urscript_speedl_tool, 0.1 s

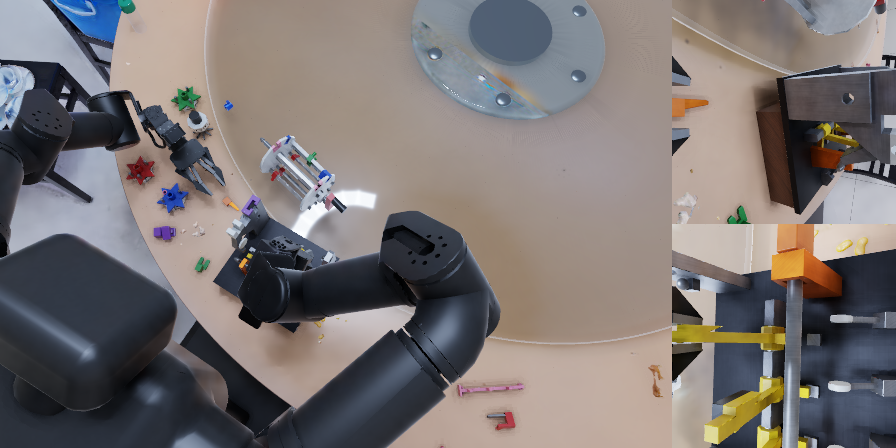R -73 874 211, 21 91 35, -86 0 51, 13. L -306 959 405, 59 50 -63, -73 -1 -69, 32. Camera 1010, 0 95 30, 100 0 0

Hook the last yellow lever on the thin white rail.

speedl(in_tool([0.035, 0.001, -0.051, 0.00, -0.68, -0.07]), a=5) # right
rq_move(255) # right
speedl(in_tool([0.000, 0.000, 0.000, 0.00, 0.00, 0.00]), a=5) # left
rq_move(178) # left
